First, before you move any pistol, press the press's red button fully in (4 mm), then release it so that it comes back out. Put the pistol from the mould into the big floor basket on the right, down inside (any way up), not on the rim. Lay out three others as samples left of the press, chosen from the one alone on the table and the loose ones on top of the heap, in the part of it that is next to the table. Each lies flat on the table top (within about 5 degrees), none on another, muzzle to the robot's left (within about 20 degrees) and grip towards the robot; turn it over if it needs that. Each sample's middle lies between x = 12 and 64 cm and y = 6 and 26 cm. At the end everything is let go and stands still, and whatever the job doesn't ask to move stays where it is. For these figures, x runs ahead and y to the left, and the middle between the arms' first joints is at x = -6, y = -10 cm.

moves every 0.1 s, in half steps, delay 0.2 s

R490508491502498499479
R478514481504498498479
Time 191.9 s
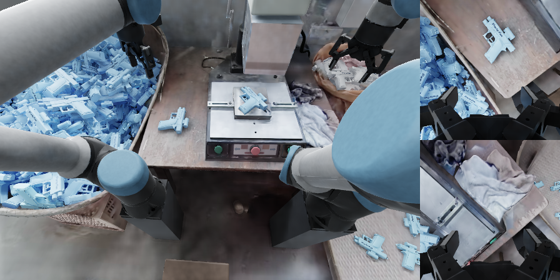C555 R609597378500600499571499430085 L446599385498600498573500431085

R447534456506494495479
R420554433508492494490
R392572410511488491488
R374586394515486489500
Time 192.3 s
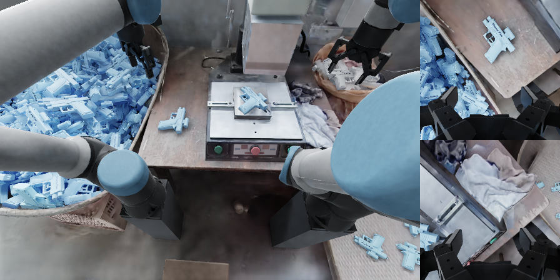C555 R605599375502600501572500431064 L446599385498600498573500431085

R365596383516486486500
R358602379518484486500
R361614380518484486500
R362622382519484485500
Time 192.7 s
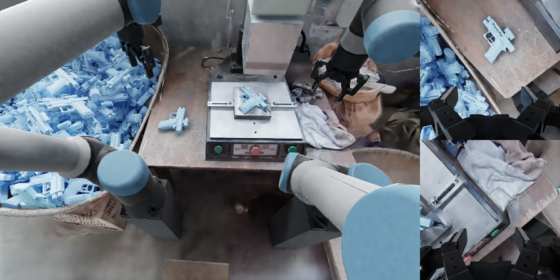C555 R590609363506600508576500435064 L446599385498600498573500431085

R370636390521482484500
R375646396524482485500
R384660407526480484500
R391670417528478483500
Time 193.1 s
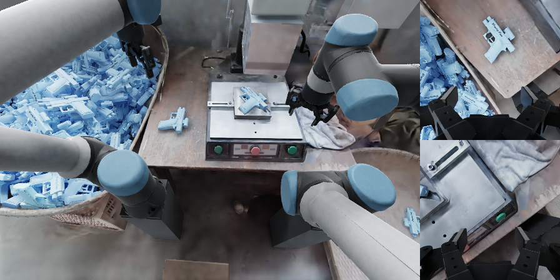C555 R571626349513598518581500441064 L446599385498600498573500431085

R405676429528478483500
R414676435527480481500
R433650449524484485500
R451622458518486487500
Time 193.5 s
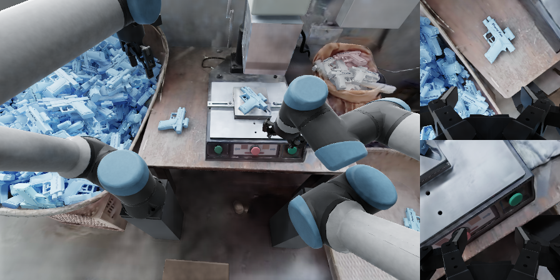C555 R558646341517594530586501449064 L446599385498600498573500431085

R471582469512490492500
R487550480506494495500
R496528486
R500516491
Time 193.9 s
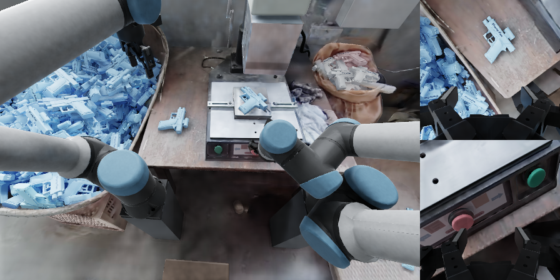C555 R553657338519591537588501453064 L446599385498600498573500431085

R503510492
R504508494
R504506494
R503504497
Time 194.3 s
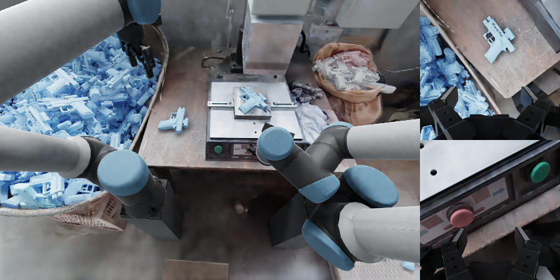C555 R553658337519591537588500453064 L446599385498600498573500431085

hold
hold
hold
hold
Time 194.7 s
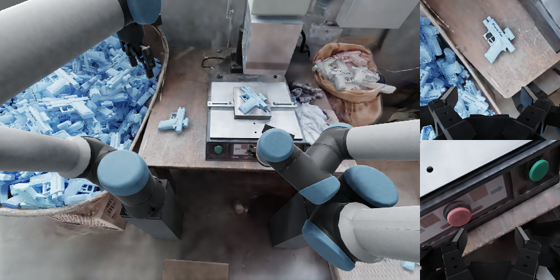C555 R554659336520591537588500453064 L446599385498600498573500431085

R499504512
R498510521
R499512527
R500516529
R499514527
R500514524
R501510517
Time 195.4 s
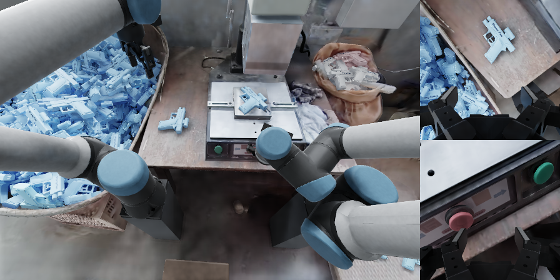C555 R553660339520591537588500453064 L446599385498600498573500431085

R500506511
R501504506
hold
hold
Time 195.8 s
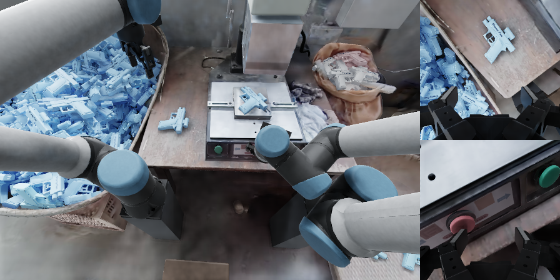C555 R553661341520591537588500453064 L446599385498600498573500431085

hold
R499488487
R498476470502502499500
R480432485517512488500
R462390504534520478500
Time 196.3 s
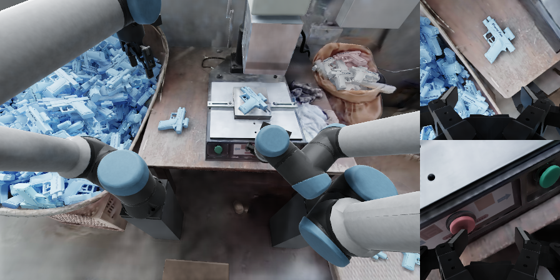C555 R554661341520591537588500453064 L446599385498600498573500431085

R440366553548528470500
R422354594556534464500
R409374639554532465500
R400398669549530467500
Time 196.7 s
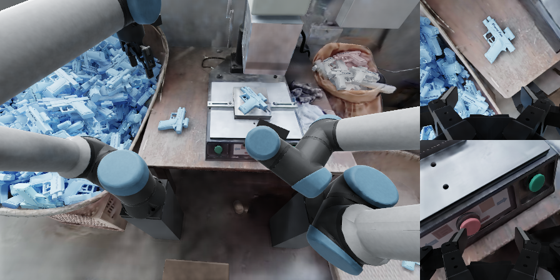C555 R548647345535581548582498443064 L446599385498600498573500431085

R400424687542526470500
R400444694536524473500
R418462666528520479500
R434474637523516483500
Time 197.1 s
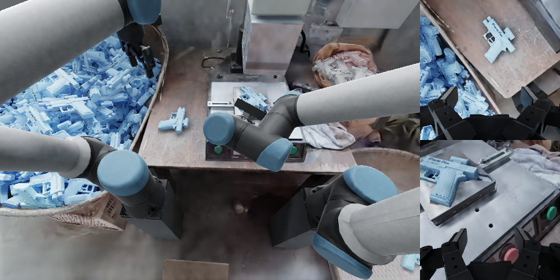C555 R538637363549567556575499434064 L446599385498600498573500431085

R456484592515510489500
R473490558508506494500
R485494531505502496500
R492496517
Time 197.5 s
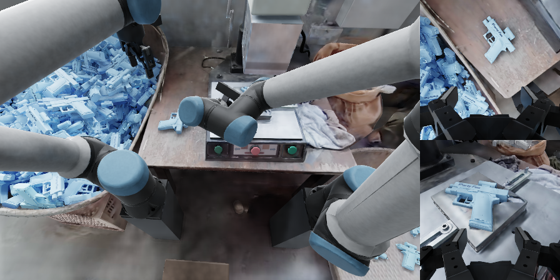C555 R531634379557558558571500430064 L446599385498600498573500431085

R495496509
R497496503
R497496503
hold
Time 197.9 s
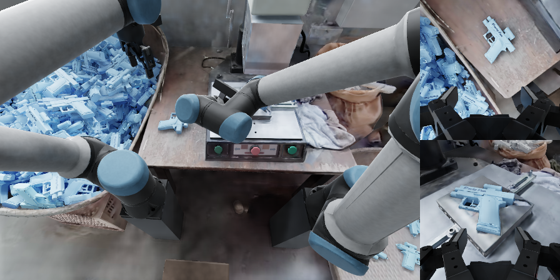C555 R530634380558557558571500430064 L446599385498600498573500431085

hold
hold
hold
hold
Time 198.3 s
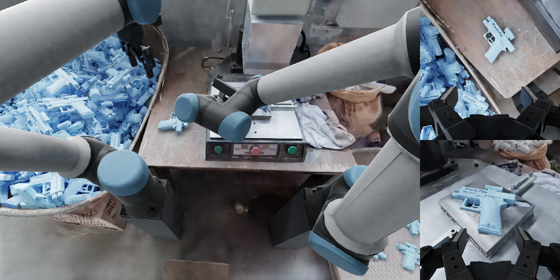C555 R530634380558557558571500430064 L446599385498600498573500431085

R513506510
R526510524
R547520547
R567528566
R563532564
R557534554
R540532537
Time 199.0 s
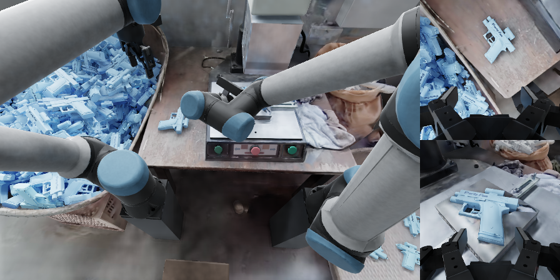C555 R535636386558557558571500430064 L446599385498600498573500431085

R528528525
R519520513
R511514506
R507508501
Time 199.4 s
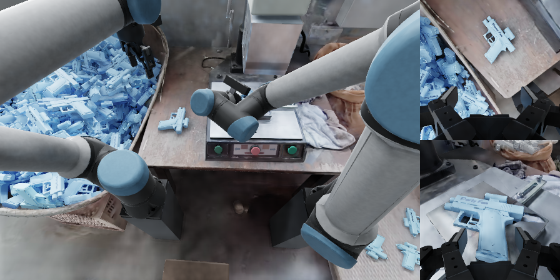C555 R540639391558557558571500430064 L446599385498600498573500431085

R504506500
R504506498500500500460
R504506498500500500460
R504504498500500500460
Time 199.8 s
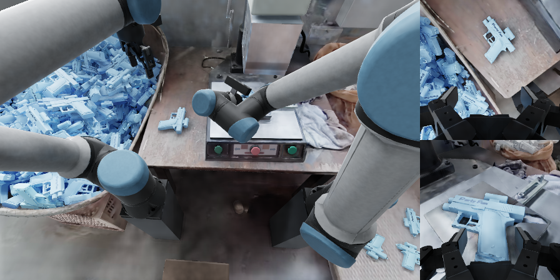C555 R540640392558557558571500430064 L446599385498600498573500431085

R502504499
R502502499500500500460
R500500500500500500461
R500490500500500500463
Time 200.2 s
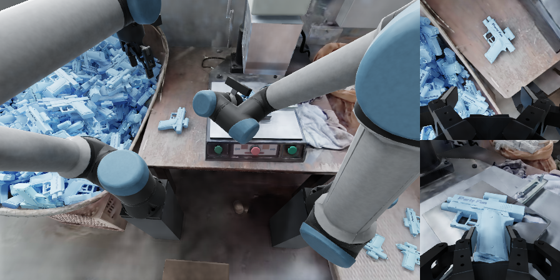C555 R541640391558557558571500430037 L446599385498600498573500431085

R500482500498500501463
R499468498498500501463
R497456499
R486450489
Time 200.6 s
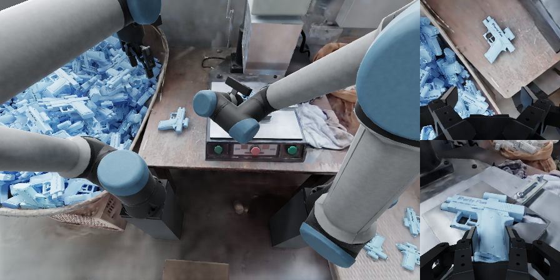C555 R541640391558557558571500430037 L446599385498600498573500431085

R475448478
R470446443
R470442413
R506444392
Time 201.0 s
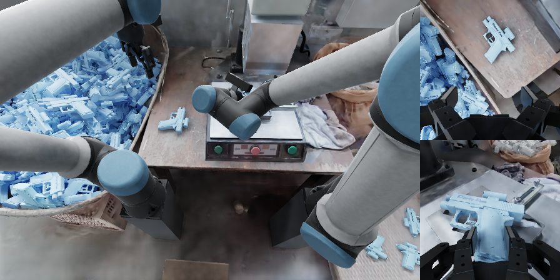C555 R540635389558558558571499430037 L446599385498600498573500431085

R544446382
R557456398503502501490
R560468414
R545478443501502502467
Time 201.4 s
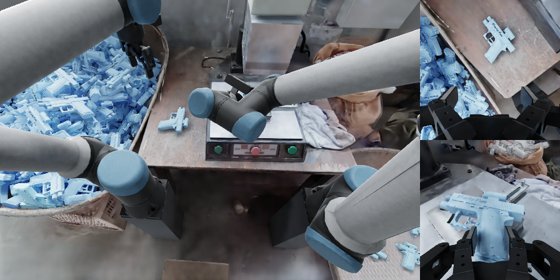C555 R542629377558557558571499430033 L446599385498600498573500431085

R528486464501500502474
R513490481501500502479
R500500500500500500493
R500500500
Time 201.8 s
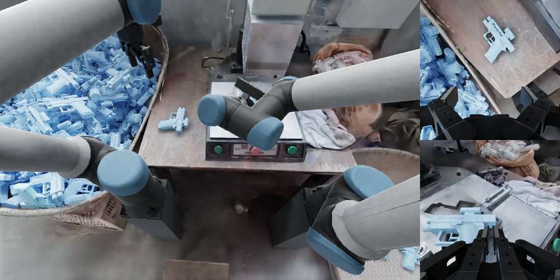C555 R547627371558557558570500429002 L446599385498600498573500431085

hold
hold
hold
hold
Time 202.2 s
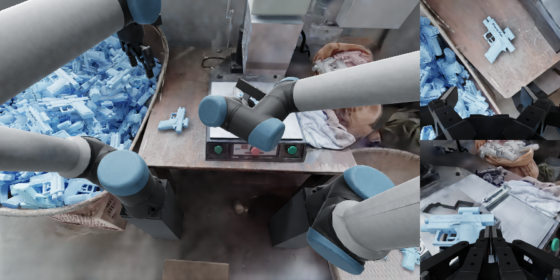C555 R547627370559557557570499429002 L446599385498600498573500431085

R488500497498494501540
R475504494496488502540
R448514486491472504540
R424522477486458504540
R421524476486456504540
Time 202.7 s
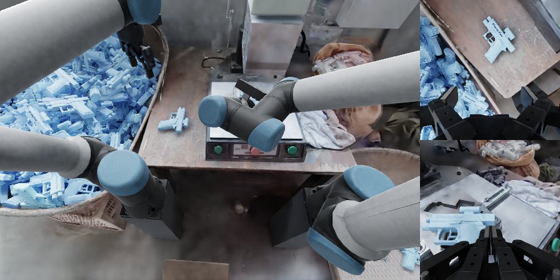C555 R545627370557558559572499431011 L446599385498600498573500431085

R426524476486458504536
R446518482490468502522
R466512487494480501520
R481508491496488500515
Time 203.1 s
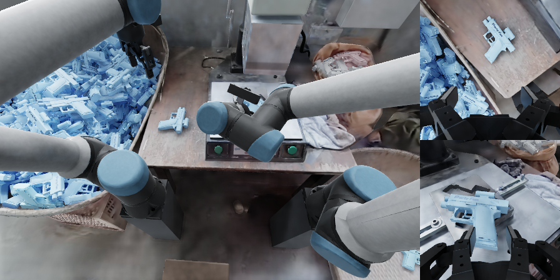C555 R536630368545562564583497445047 L446599385498600498573500431085

R490506493498494501505
R494504496
R497504497
R497502497
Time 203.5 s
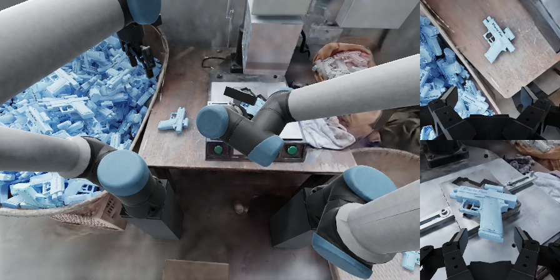C555 R534630367542563565586496449062 L446599385498600498573500431085

hold
hold
hold
hold
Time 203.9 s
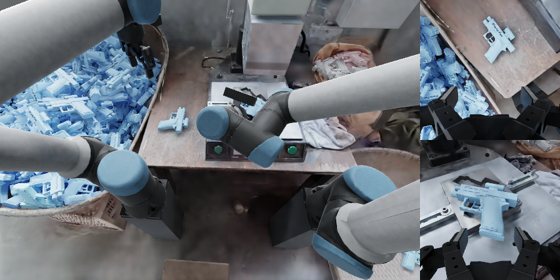C555 R534631367541564565586496449062 L446599385498600498573500431085

hold
R509508509
R513518518
R525536537
R536552552503500501500
R536552552
R535546548
R527534536
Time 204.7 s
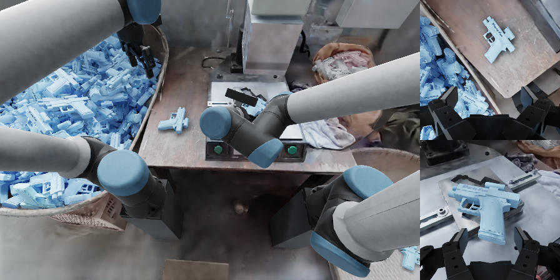C555 R537635371541563566586497449062 L446599385498600498573500431085

R521526528
R513516518
R508510514
R506504508
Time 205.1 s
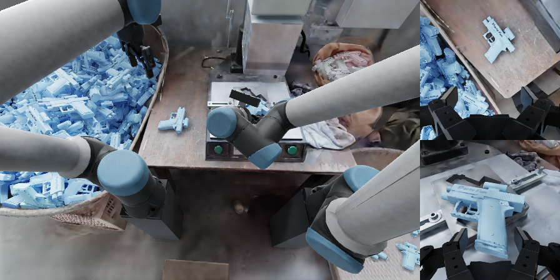C555 R540640375541563566586497449062 L446599385498600498573500431085

R504502505
R503502503500500500460
R503502503500500500460
R503502503500500500460
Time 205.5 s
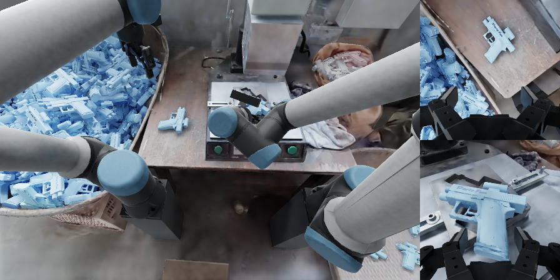C555 R540640376541563566586497449062 L446599385498600498573500431085

hold
R501500502500500500460
R500500500500500500462
R500488500500500500463
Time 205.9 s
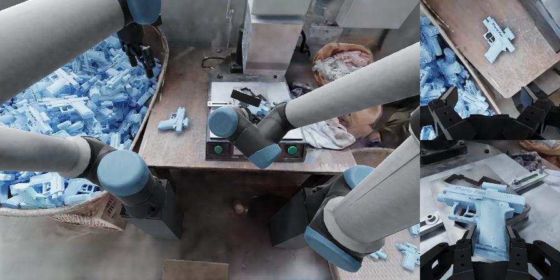C555 R540640376541563566586498449037 L446599385498600498573500431085

R500476500500500500463
R505458496500504500463
R507440492502508499490
R521428478504522500490
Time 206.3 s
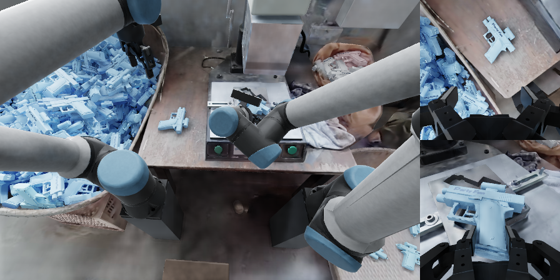C555 R541638376541563566586497449037 L446599385498600498573500431085

R533422466509534500490
R536428462509538500490
R536436462512538501490
R525452472509528500490
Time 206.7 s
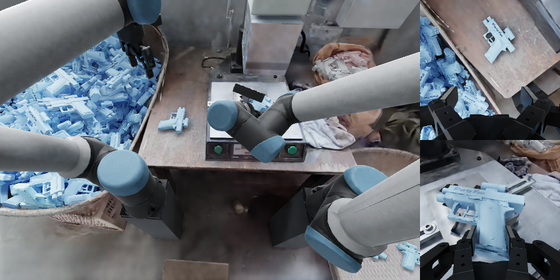C555 R544631373549562561579498439037 L446599385498600498573500431085

R514466483507518501490
R507478490504510500490
R500486496
R497488499
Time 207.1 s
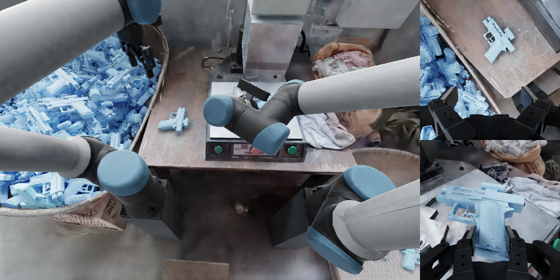C555 R547627370555560558573499432037 L446599385498600498573500431085

R496490500
R496492500
R496494500
R497496499
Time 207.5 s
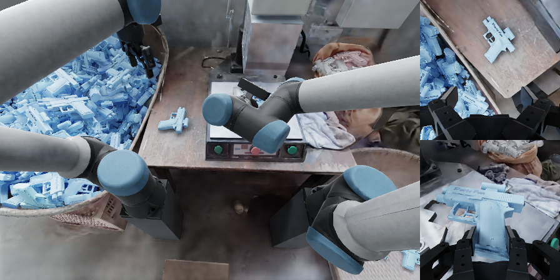C555 R547626370555560558573499431037 L446599385498600498573500431085

hold
hold
hold
hold
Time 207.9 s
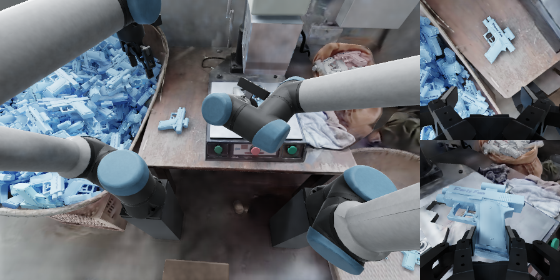C555 R547626370555560558573500431037 L446599385498600498573500431085

hold
R518500501498498501490
R536498502497498503490
R586492501494498505490
R632486502491496509490
R677480504488496512490
R708476505484494514490
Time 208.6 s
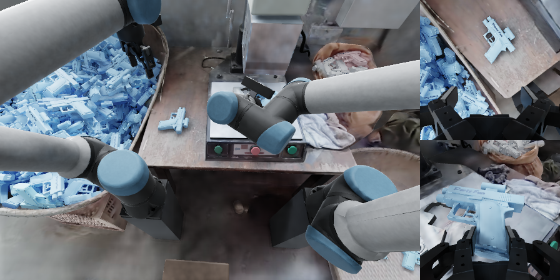C555 R555624370553562558574500432037 L446599385498600498573500431085

R727480513482492514490
R735482520481490515490
R736490533480488518490
R735496546478486519490
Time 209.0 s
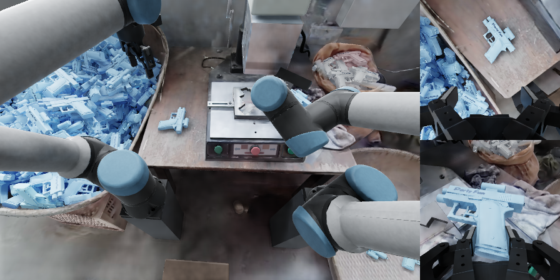C555 R578622372548569554575500434037 L446599385498600498573500431085

R731502557478482519490
R733508565478480519490
R736518557481478515490
R740526546482478514490
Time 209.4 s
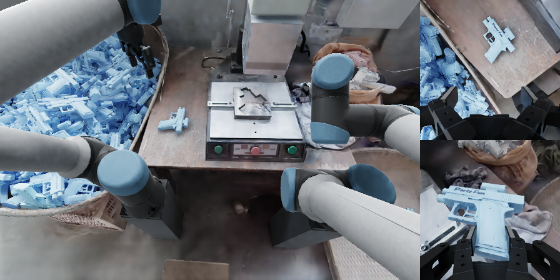C555 R606622378539578549579499438037 L446599385498600498573500431085

R743536523488478512490
R742544503491476509490
R739556476498476505490
R735564458503476501490
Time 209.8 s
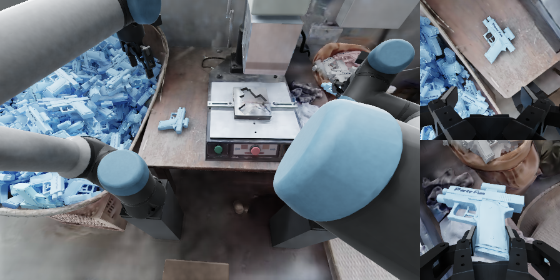C555 R634625383530584545584499446037 L446599385498600498573500431085

R730572441506476499490
R724578428510476498490
R715590417512476497490
R710598411514476496490
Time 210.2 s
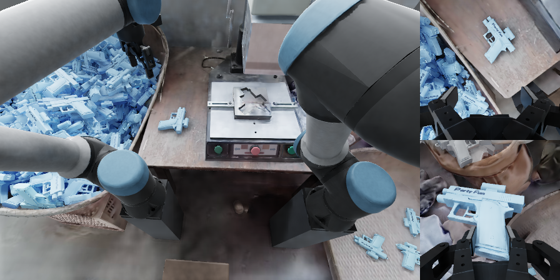C555 R662633379524584549590500455037 L446599385498600498573500431085

R698612405515476495490
R689624398515476495490
R674640394517476494490
R661652389517476494490
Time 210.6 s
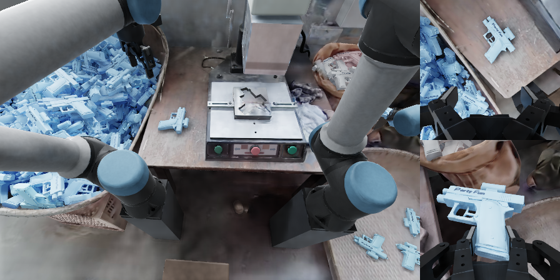C555 R687645369520581555594501465037 L446599385498600498573500431085

R642666386519476494490
R628678384520476495490
R612688382520478495490
R598696382520478495490
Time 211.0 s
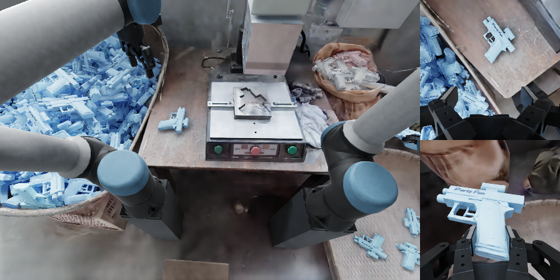C555 R706663356515577562597501475037 L446599385498600498573500431085

R587702387520480495490
R580708390518480496490
R571714398518482496490
R564720403517482499490
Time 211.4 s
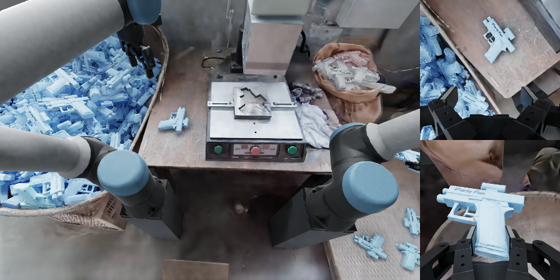C555 R718686342510571569599500485037 L446599385498600498573500431085

R556728414515484500490
R548732422513486501490
R539738435511488500490
R530742445509490500490
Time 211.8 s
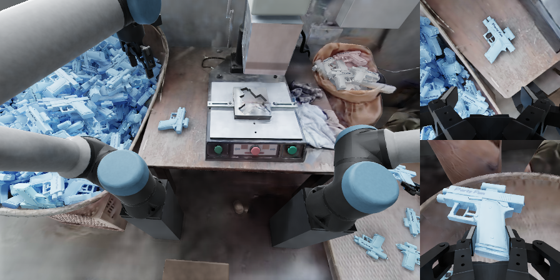C555 R727716329505566575600500493037 L446599385498600498573500431085

R522746455507492501490
R515748465505492502490
R509750472503494501490
R506752475501494502490
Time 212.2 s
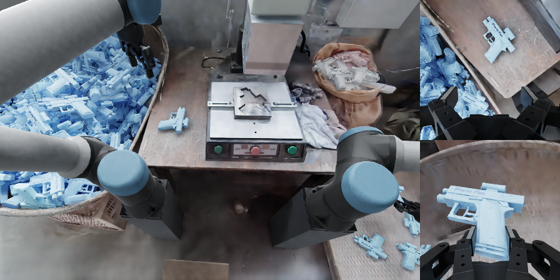C555 R731744323502564577600500497037 L446599385498600498573500431085

R504738479
R503724481501496502490
R498682486
R496642491
